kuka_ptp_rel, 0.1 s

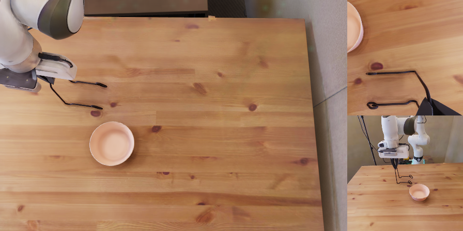R joints -26 1 1 -115 0 116 30, 504 -244 133, 2 2 -100, -20 -98 -2, 5. Camera 815 85 954, -23 0 -97, 4 100 -1

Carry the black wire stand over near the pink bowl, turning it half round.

GRIP(0.0)
